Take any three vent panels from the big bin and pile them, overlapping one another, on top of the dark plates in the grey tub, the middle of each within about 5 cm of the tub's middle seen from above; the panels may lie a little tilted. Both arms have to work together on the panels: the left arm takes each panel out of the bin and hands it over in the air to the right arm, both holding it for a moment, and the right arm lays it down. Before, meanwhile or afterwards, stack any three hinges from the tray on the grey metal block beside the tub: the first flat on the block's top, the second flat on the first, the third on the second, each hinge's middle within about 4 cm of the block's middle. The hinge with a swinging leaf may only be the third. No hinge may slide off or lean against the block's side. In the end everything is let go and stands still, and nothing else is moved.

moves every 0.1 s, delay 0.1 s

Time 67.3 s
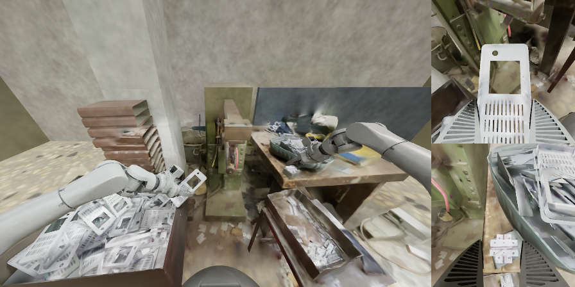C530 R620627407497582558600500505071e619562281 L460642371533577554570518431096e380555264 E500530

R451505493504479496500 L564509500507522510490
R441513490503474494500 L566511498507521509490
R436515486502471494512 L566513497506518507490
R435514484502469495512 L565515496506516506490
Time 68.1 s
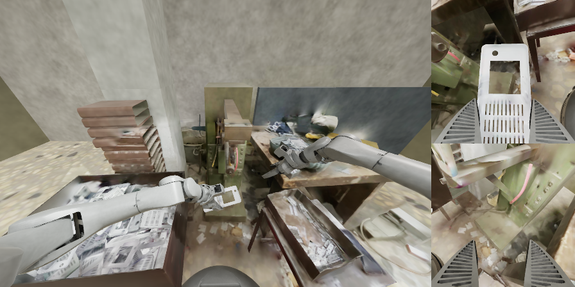C530 R574635395466580548566484573097e622562274 L505658365539580546525539411096e400569291 E500530

R441516460503466495519 L514502501
R444509462506467495513 L505499502
R447507460509468494508 L500498503
R448507459511468493500 L499499503
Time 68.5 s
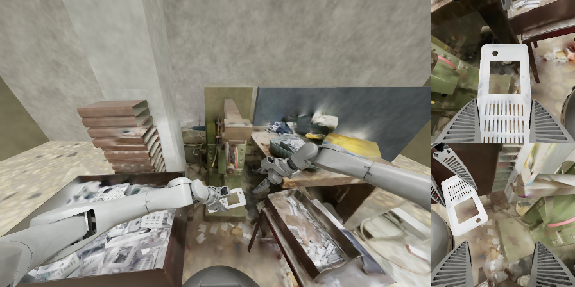C530 R550641379453582534523475594117e622564272 L510660364539580546521540411096e404570294 E500530

R453508461510473493500e499509491 L499498502
R458506466510478494500e498511491 L499498502
R468507473507485497500 L499499502
R479505481504490498500 L500498502
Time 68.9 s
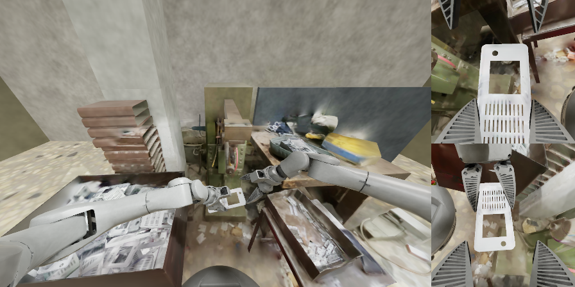C530 R533643366450582529487460591118e622567270 L510660364539580546522540411096e404570294 E500530

R491503491502496499500 L500498502
R495501496 L500499502
R499502498 L500498502
L500498502
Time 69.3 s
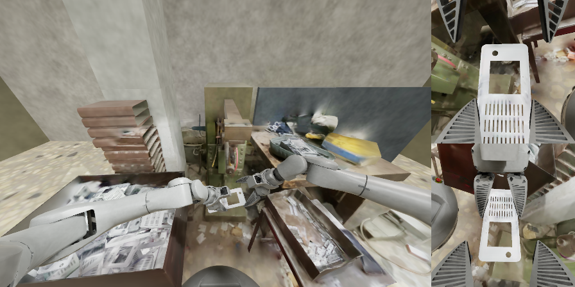C530 R529644363449582528480457588118e622567269 L510660364539580546522540411096e404570294 E500530

L500499502
L500498502
L500498502
L500499502
L500498502
L500498502
L500498502
L500498502
L500499502
R498504502 L500499502
R497508503 L500498502
R495519506499501500500 L500498502
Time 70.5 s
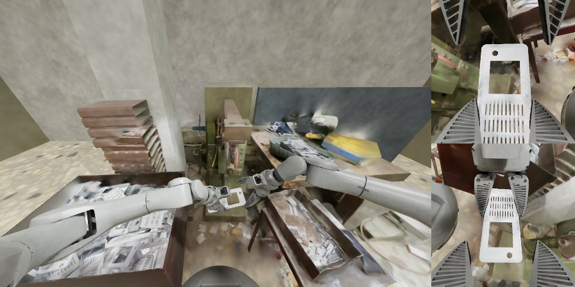C530 R529645363449582528481458588118e621568269 L510660364539580546522540411096e404570294 E500530

R492527509 L500498502
R490524509 L500499502
R490519508 L500499502
R493513507
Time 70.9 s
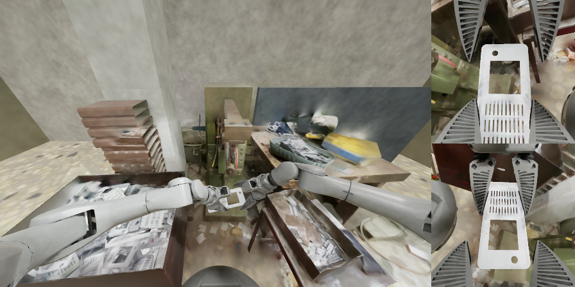C530 R526655366450582528482459589118e617574271 L510659364539580546522541411096e404570294 E500530

R495509506
R497505505501500499460
R497501504501500499460
R498500501500500500477 L500498502
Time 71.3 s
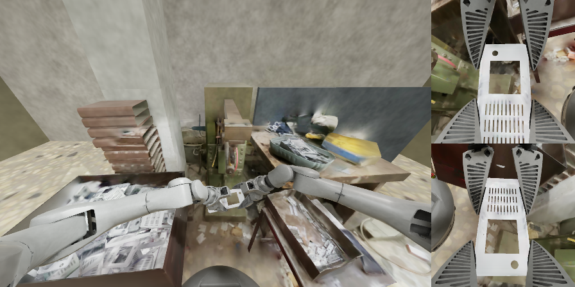C530 R525658367450582528482458589099e615576272 L509660364539580546521541411096e404570294 E500530

R499500500500500500478 L501498501
R500500500499500500478 L501498501
R500500500499500500478 L500498501
L501498501
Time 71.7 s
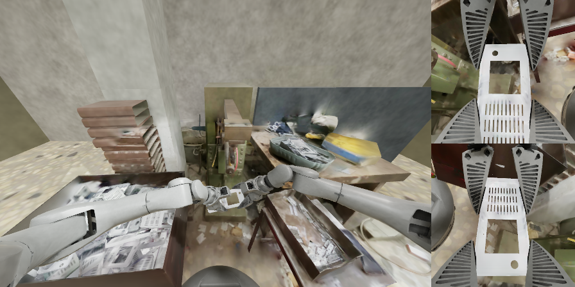C530 R525658368450582528482458589099e614576272 L509660364539580546522541411096e404570294 E500530

L501498501
L501498501
L501498501
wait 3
L500499500500500499520
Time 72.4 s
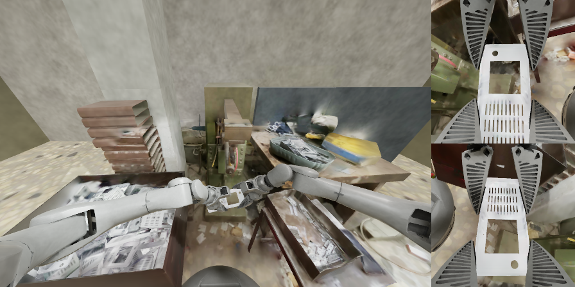C530 R525658368450582528482458589099e614576272 L509660364539580546522541411095e404570294 E500530

L500498500500500499520
L498494497500500500516
R500499502 L496494492
R507498503 L489487486
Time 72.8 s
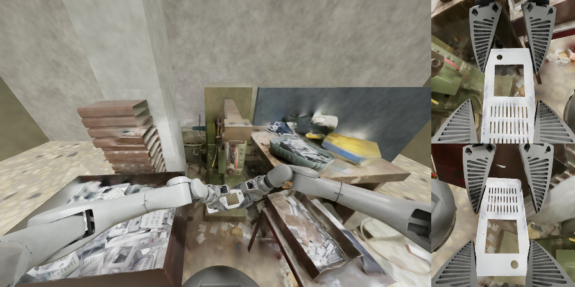C530 R524659367450582527481459589099e615576272 L510657365540579547522542412113e403569293 E500530

R514497504 L485480482
R531492507 L483478479
R545489509501499499490 L482479478
R558482515502498496490 L486487482
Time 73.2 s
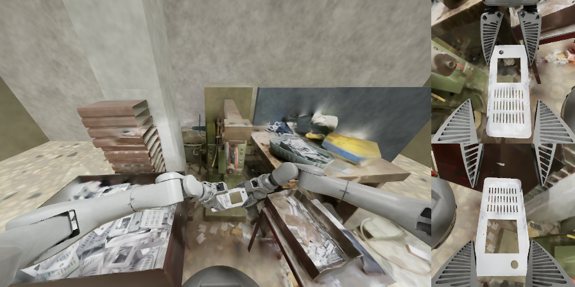C530 R532657369450582527481459589099e617573272 L505646360540578548522542412113e398566291 E500530

R562473521502497493490 L490495486
R560463530503497492490 L494501490e494491499
R555458534503498492490e500488514 L496505493e496492501
R552454536504500493490e499489515 L497502499
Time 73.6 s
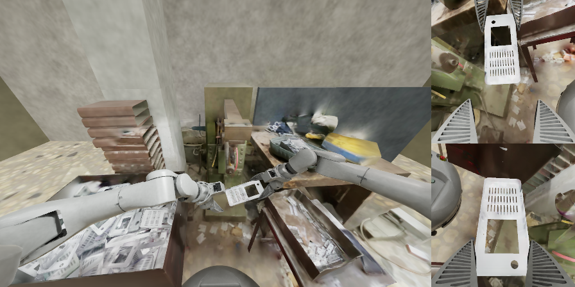C530 R556647377457586526474460588099e621566273 L502643356539579547522541412113e395563289 E500530

R548456534504502494490 L500502498
R547454536504507498490 L500503496
R546451538504510501490 L500504496
R547452536503516506490 L500504496
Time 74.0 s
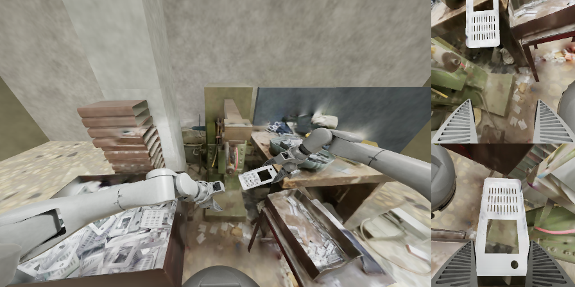C530 R576630390464587532478458588099e620561279 L502642356539579547522542412113e394562290 E500530

R547452536502522510490 L500504496e498493502
R549458532500528513490 L500504496e498492503
R548461529500530515490
R546468526500531516490 L499502499
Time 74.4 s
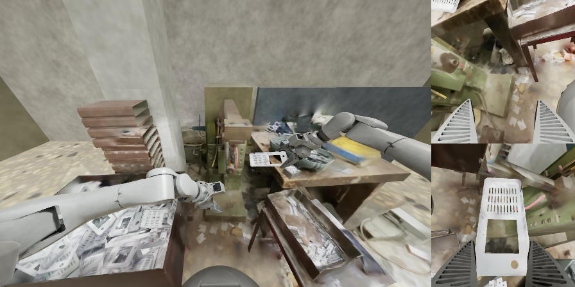C530 R594612403463581545514457589098e621557281 L502642356539579547522542412113e394560290 E500530

R544472523499532517490 L499504497
R542479518497532517490 L499504497
R541484515497532516490 L499504497
R540486514497532516490 L499504497e498492503
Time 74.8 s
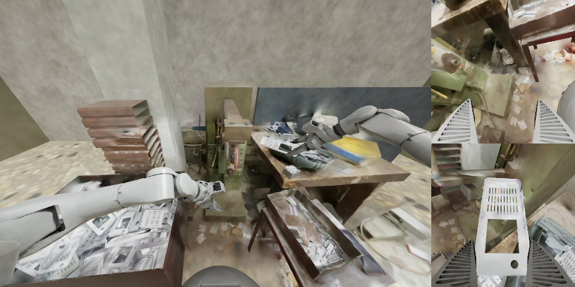C530 R611600413467573559561469573098e621555282 L502642356539579547522542412113e394560291 E500530

R539490511496532515490 L499504497e498491503
R540493510496533515490 L499499503
R541492510497533514490 L499501500
R545499508497533513490 L500502498
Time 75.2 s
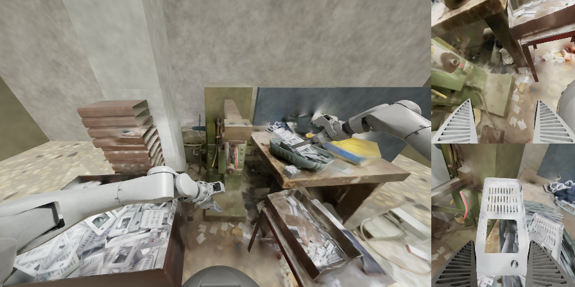C530 R628596418481571568593490536098e619555285 L502643356539579547522541412113e394558292 E500530

R547502507497532511490 L500502498
R538511506498524507490 L500502498e498492502
R526515507500517504490 L499503498e498491503
R514522509500508502490 L498499503
